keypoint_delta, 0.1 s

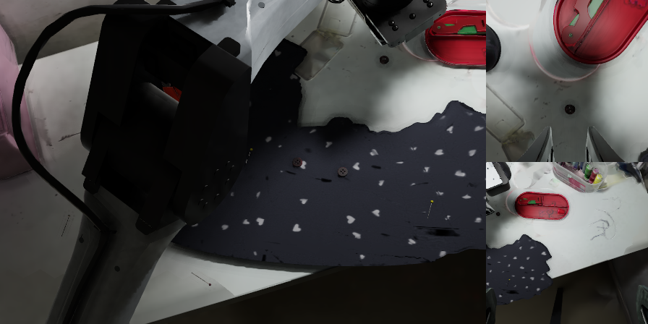R 282 397 272, 0 88 47, 100 0 0, 98. L 102 638 414, 17 98 13, 49 3 -87, 25. Camera 708, -9 92 38, 100 9 0

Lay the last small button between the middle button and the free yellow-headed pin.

R500500500495500500504500500 L499526502499501485496503493
